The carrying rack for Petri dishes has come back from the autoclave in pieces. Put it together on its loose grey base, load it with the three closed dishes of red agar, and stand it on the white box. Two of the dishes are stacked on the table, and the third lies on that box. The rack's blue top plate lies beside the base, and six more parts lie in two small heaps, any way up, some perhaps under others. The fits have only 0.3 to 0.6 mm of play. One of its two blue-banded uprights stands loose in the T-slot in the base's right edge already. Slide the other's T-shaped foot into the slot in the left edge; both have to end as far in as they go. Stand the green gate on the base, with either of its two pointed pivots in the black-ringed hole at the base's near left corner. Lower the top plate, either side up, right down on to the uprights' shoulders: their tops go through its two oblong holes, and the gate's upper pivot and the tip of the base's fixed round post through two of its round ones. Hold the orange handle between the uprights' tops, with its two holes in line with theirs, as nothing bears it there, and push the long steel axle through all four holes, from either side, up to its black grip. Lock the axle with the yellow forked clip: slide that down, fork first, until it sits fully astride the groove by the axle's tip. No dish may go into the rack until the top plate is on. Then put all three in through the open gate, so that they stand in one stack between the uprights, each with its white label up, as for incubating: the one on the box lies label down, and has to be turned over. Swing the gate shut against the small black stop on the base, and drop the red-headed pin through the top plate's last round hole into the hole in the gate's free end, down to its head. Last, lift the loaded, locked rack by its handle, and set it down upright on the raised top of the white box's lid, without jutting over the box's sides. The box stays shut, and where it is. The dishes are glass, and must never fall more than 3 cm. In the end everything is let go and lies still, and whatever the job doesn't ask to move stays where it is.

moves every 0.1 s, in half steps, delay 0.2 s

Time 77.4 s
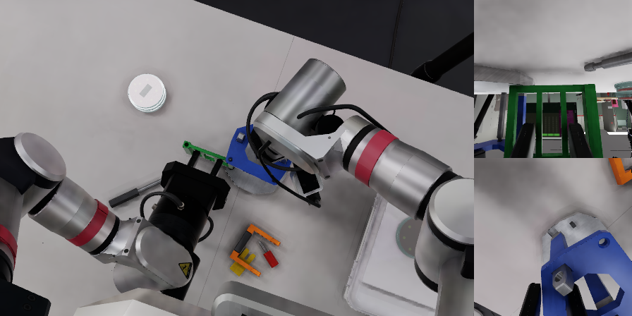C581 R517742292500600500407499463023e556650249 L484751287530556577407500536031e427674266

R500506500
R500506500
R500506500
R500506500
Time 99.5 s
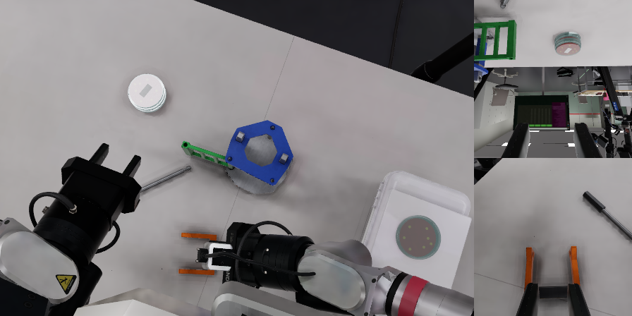C581 R488756243425566505507500600027e578673215 L452718284529556577406500535042e391648269

hold
hold
hold
hold
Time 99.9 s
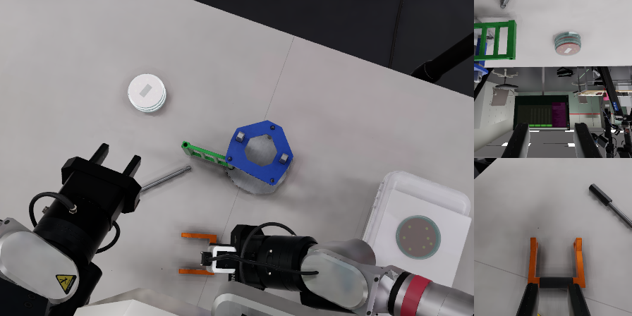C581 R489756242425567504506500600027e578672215 L452718284529556577406500535042e391648269

R500500500500500500540
R500500500500500500540
R500500500500500500540
R500500500500500500528
R500500500500500500515
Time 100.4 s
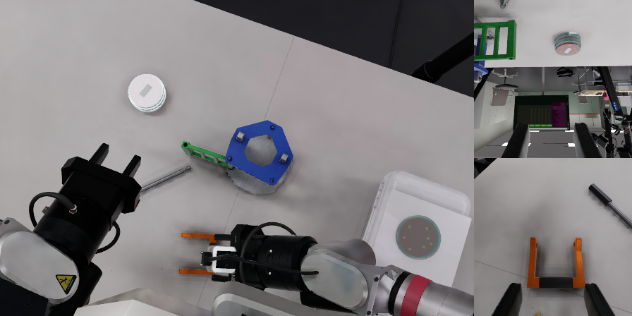C581 R489756242425567504506500600072e578672215 L452718284529556577406500535042e391648269

R500500500500500500505
hold
hold
hold
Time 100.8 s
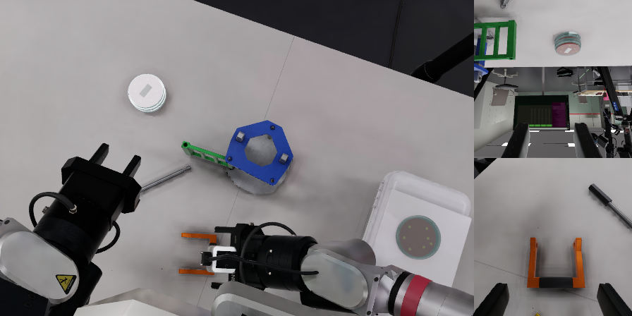C581 R489757243426567504506500600087e578672215 L452718284529556577406500535042e391648269

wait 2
R498502501
R498504501
R498504501
R498506501
R496506499499500498500
R496506499
R496504501
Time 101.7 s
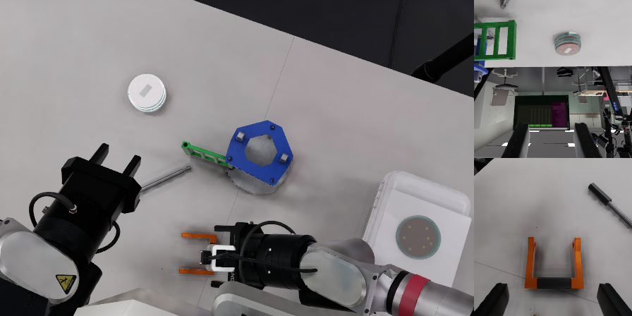C581 R489758243426567505506500600087e577673215 L452718284529556577406500535042e391648269

R498506501
R497506499
R496506499
R496506499
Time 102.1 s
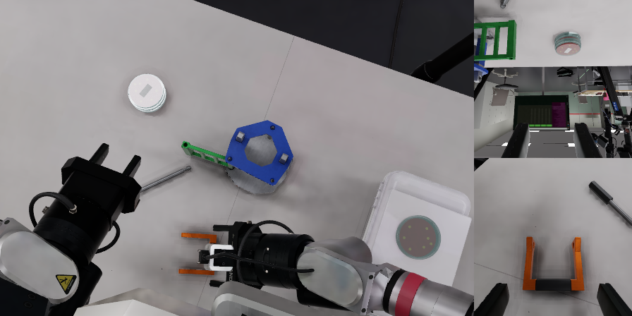C581 R488758243426567504505499600087e576673216 L452718284529556577406500535042e391648269

R497506499497500499500
R497508499
R496506501
R496506501
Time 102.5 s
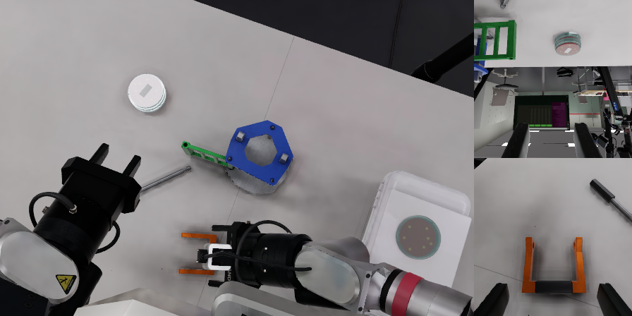C581 R487760243427568504505500600087e575674216 L452718284529556577406500535042e391648269

R497506499
R497504499
R497504499
R495506498
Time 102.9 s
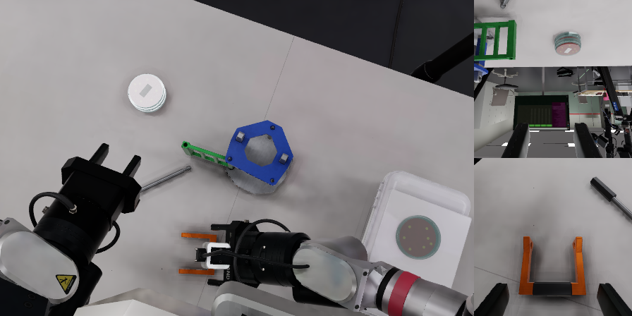C581 R487761244427568504505500600087e574675216 L452718284529556577406500535042e391648269

R495506498
R495504498
R496504499
R495506498
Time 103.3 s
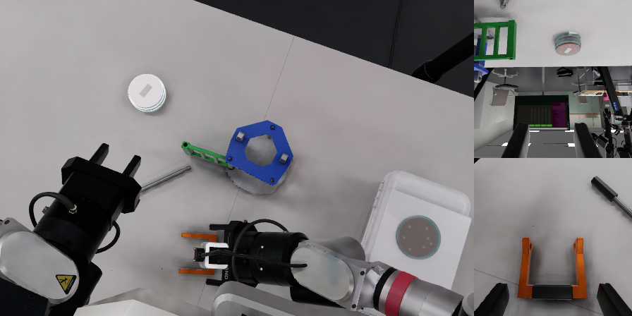C581 R486761244427568504505500600087e573675216 L452718284529556577406500535042e391648269

R495506498
R495504498
R493504498
R495506498
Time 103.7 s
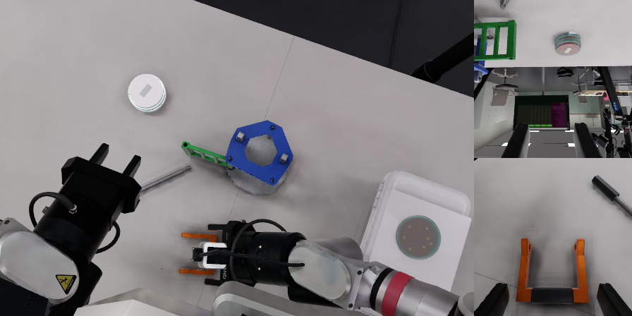C581 R485762244427568504505500600087e572676216 L452718284529556577406500535042e391648269

R495506498
R496504499
R495504498
R495506498
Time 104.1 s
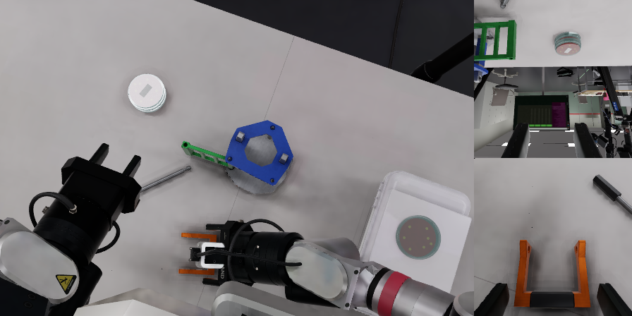C581 R484763244427568504505500600087e570677216 L452718284529556577406500535042e391648269

R495506498
R495504498
R495504498
R497502499
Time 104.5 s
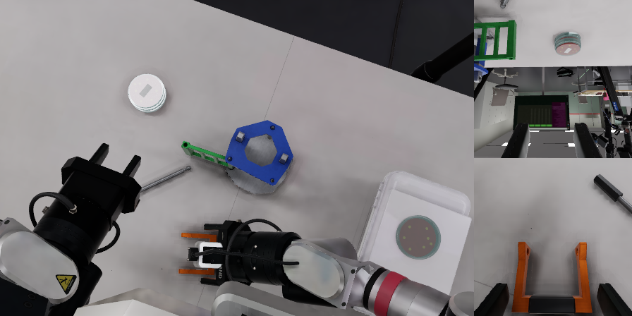C581 R484764244427568504505500600087e569677215 L452718284529556577406500535042e391648269

hold
hold
hold
R499502498499500498460
R499502498499500498460
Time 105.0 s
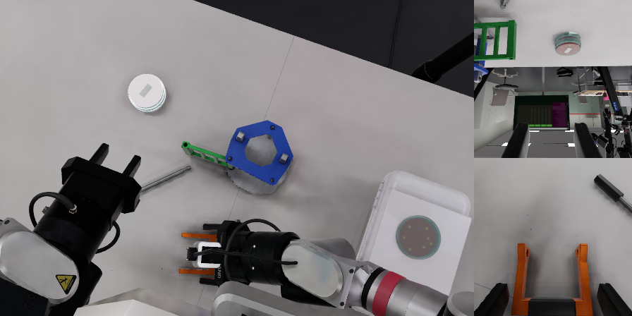C581 R483764244427568504505500600087e569677216 L452718284529556577406500535042e391648269

R498498501502500499460
R498498501502500499460
R503500501500500500460
hold
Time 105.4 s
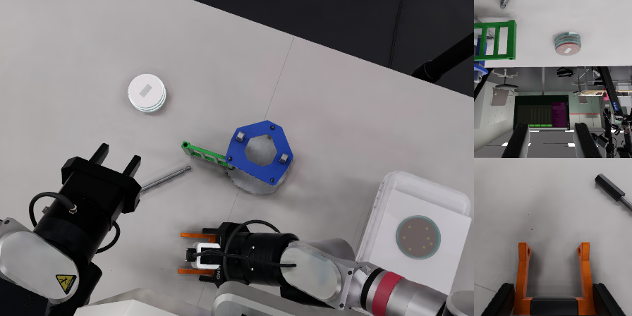C581 R483764243427568504505500600074e569677216 L452718284529556577406500535042e391648269

hold
R499492498
R499480498
R507452514504492494490
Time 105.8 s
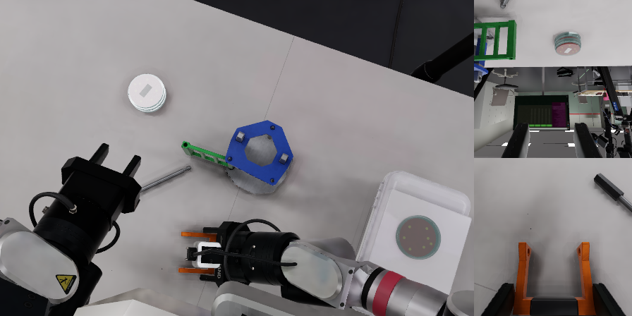C581 R483764243427568504506501600074e570675218 L452718284529556577406500535042e391648269

R513430525509486488490
R519430542516480484490
R522444543514476480490
R524450549514476478490
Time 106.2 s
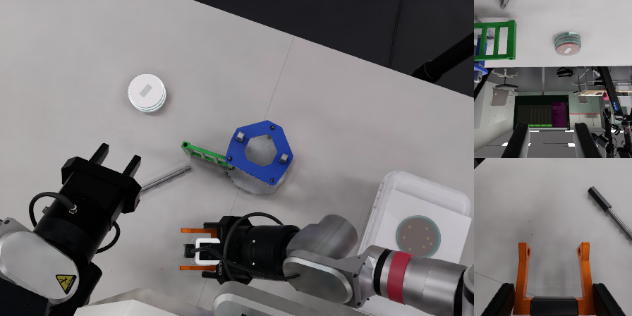C581 R486752247432573501498496600074e574666228 L452718284529556577406500535042e391648269

R522450551514476480490
R524450549514476480490
R522452550514478480490
R522452550514478480490
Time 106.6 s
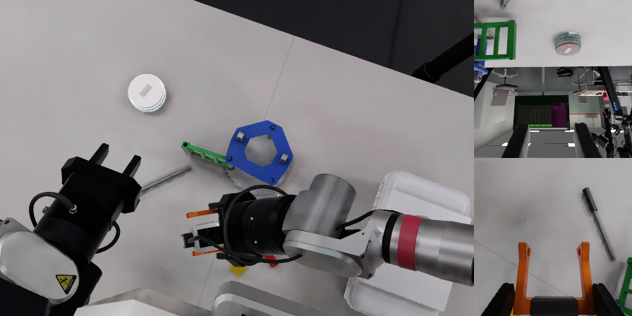C581 R491742257445583498479489597074e575654238 L452718284529556577406500535042e391648269

R523452547514478480490
R521452548514476480490
R521452548514476480490
R520452550514478480490
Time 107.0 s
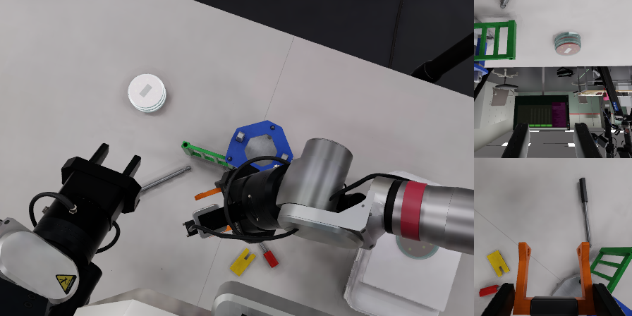C581 R496733266459591498461484591074e573643246 L452718284529556577406500535042e391648269

R521452548514478478490
R521452548514478478490
R519452548514476480490
R510470528507486489490
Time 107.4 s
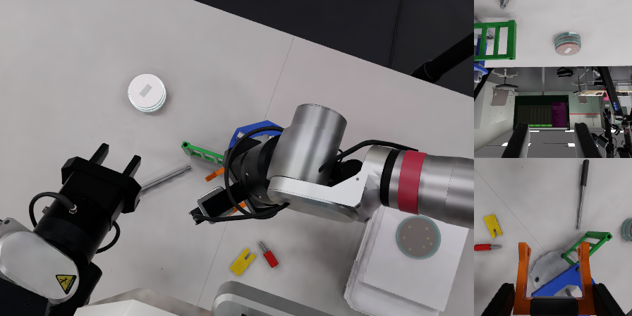C581 R501724276474596502445484582074e570634250 L452718284529556577406500535042e391648269

R501490508
hold
hold
hold
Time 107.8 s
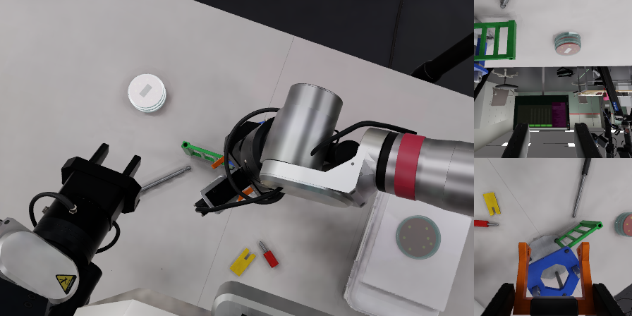C581 R503720279478598503439484578074e568630252 L452718284529556577406500535042e391648269

R510508516511484488490e485502505
R536518555530450458490e453504517
R551510590541428435490e426504524
R535496581533446444490e436502518
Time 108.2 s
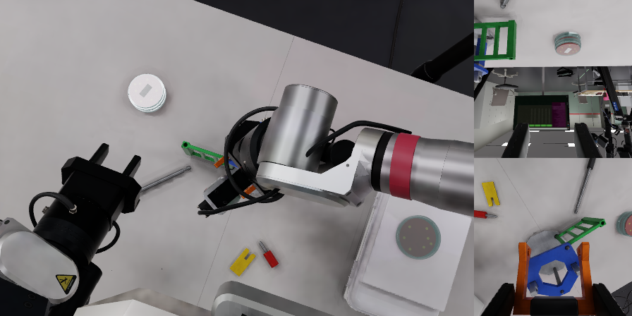C581 R507722284492599511424487564074e564630253 L452718284529556577406500535042e391648269

R511494538515478476490e471500508
R503498508502496495490
hold
hold
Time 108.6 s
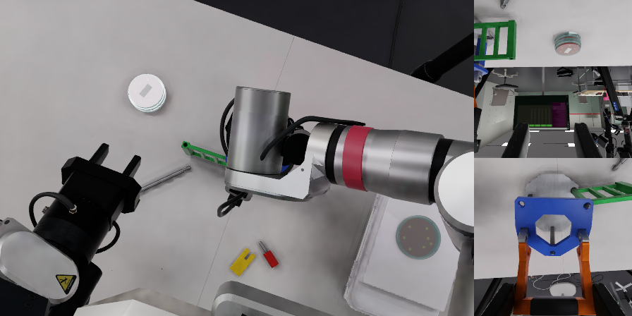C581 R511722294511596525410499543074e556630256 L452718284529556577406500535042e391648269

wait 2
R501500502
R501504502500504500490
R500506500500506500490
R500506500
R501508497
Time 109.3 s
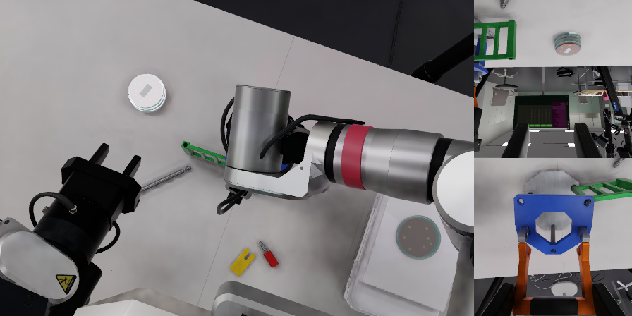C581 R511722295512596525411499545074e555631256 L452718284529556577406500535042e391648269

R501510497e505516496
R499508498e505518496
R497506499
R499506498
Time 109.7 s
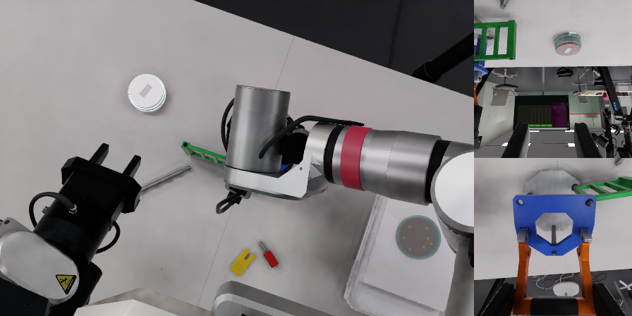C581 R511723295512596525411500546074e555632256 L452718284529556577406500535042e391648269

R499506498
R499508498
R499508498
R499508498
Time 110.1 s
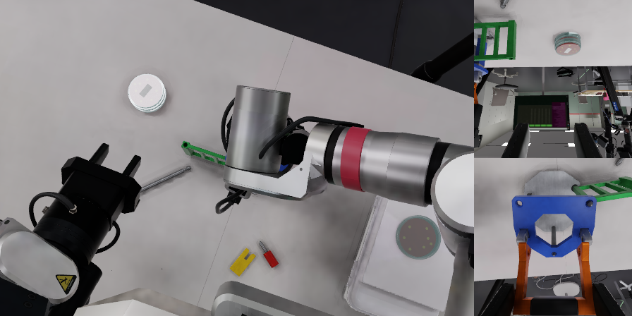C581 R511724295512596525411499546074e555633255 L452718284529556577406500535042e391648269

R497508499
R499508498
R499508498
R499508498
